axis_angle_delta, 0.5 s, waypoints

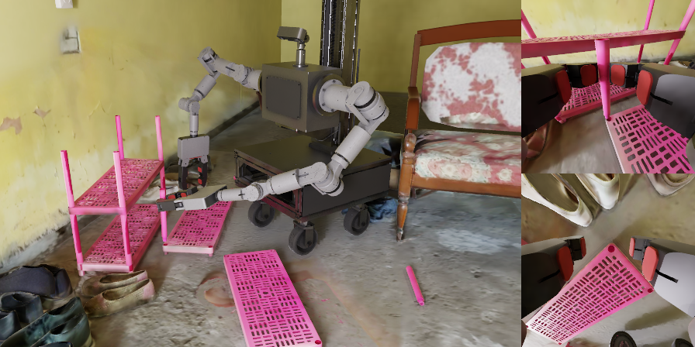R 222 -658 96, 5 -5 -100, -99 -11 -4, 106. L 582 -189 256, 48 -84 -26, -87 -48 -8, 2. Camera 1239 1547 1042, -52 -78 -34, -83 56 0

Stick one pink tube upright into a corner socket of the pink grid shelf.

right rotation: 0.05 -0.02 -1.00 0.1; gripper: 10.6
left position: -0.3 -0.2 -0.6; rotation: -0.51 -0.65 0.56 0.9; gripper: 0.0
